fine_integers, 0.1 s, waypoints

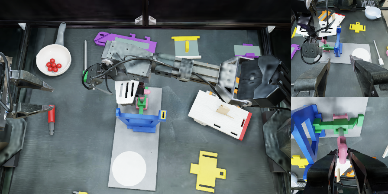R 118 3 123, -3 -27 -96, 100 -6 -1, 17. L 28 202 302, 8 -87 -49, -100 -9 0, 34. Camera -173 -23 868, 35 2 -94, 2 -100 -1
11780,297,12339,21459,20233,-3018,1677,2780,20166,30233,16542,-15152,9691,3423

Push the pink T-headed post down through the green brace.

11588,293,12246,21284,20265,-2817,0,2716,20193,30329,16542,-15106,9655,3446
